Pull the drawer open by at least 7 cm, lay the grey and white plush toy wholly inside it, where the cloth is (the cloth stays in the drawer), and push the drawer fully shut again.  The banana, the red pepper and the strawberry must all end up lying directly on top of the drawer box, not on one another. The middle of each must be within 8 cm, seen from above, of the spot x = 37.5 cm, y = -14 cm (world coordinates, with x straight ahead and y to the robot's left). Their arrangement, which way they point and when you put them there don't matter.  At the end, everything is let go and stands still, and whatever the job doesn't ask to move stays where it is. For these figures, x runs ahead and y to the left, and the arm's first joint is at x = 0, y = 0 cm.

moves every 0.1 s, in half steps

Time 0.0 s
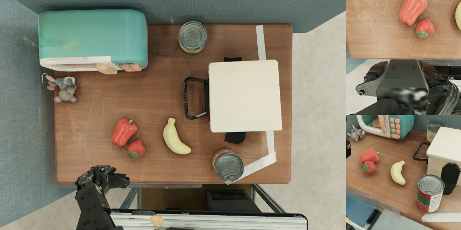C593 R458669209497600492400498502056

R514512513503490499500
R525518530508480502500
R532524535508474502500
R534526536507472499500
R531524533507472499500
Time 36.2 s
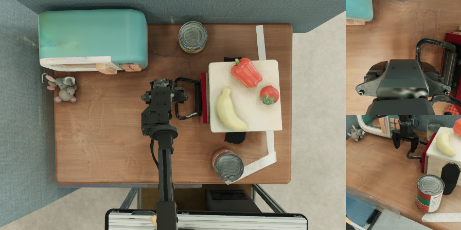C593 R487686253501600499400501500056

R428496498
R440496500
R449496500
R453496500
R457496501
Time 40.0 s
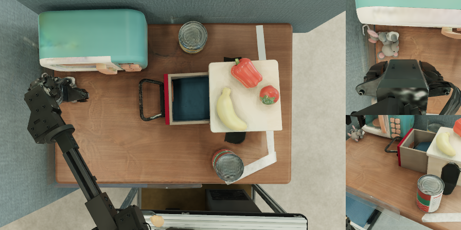C593 R436674254499600501400499495057

R483520507
R486520506
R491520505
R496518505
R499514506
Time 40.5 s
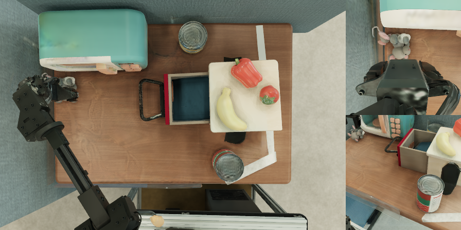C593 R430676254499600501400499495057

R501514507
R501514507
R504516506
R504514506
R510510507
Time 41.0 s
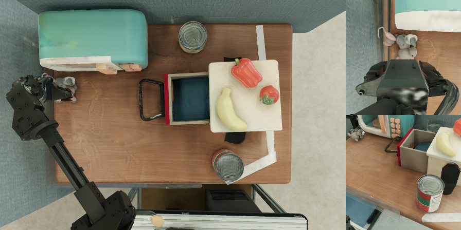C593 R427678255499600501400499495057

R514510507
R517508506
R519508507
R517508506
R517508506
R513508504
R508506502
R507502503
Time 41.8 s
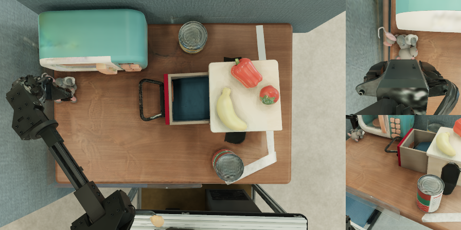C593 R427678255499600501400499495057

R505502503
hold
hold
hold
R502524501
R503550499500498500500
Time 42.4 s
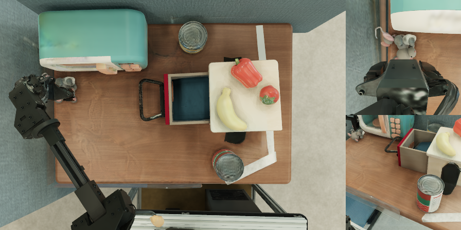C593 R428679255500600500400500496057

R501554498
R501548498
R497530501
R497520501
R498510499500498500470
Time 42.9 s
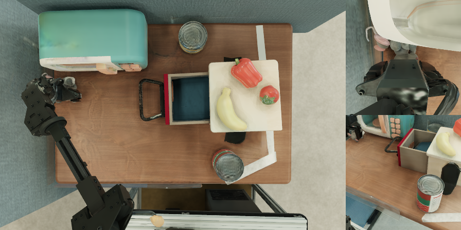C593 R428690254500600499400500496057

R498504499502498501470
R497502501502498501482
R497500501502500501486
R497498501502500501486
R497500501500498500486
R500482500
R503464499
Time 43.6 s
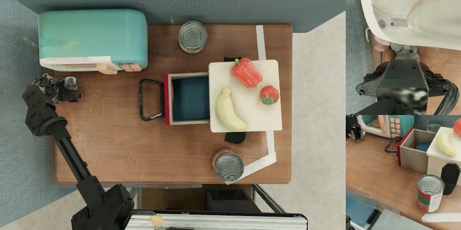C593 R428691254501600499400501496041

R525440490502514501490
R547426481502530501490
R536440491504522502490
R514468502504506502490
R500492500
